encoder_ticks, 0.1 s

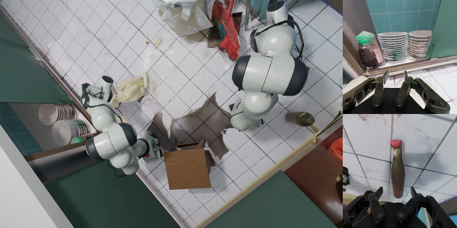R joints 24 10 -63 -145 -27 131 -54, 239 -701 103, -47 -22 -85, 57 -82 -10, 88. L joints 94 -28 -91 -143 42 122 -125, 382 617 234, -23 88 -42, 97 23 -6, 53. Camera 71 -240 1289, 6 27 -96, -35 -90 -27
2326,2162,1335,402,1742,3539,1430,88,3117,1725,1014,416,2531,3440,626,53

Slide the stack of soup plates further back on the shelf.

2326,2163,1335,402,1742,3539,1430,88,3269,1702,947,422,2541,3522,583,53
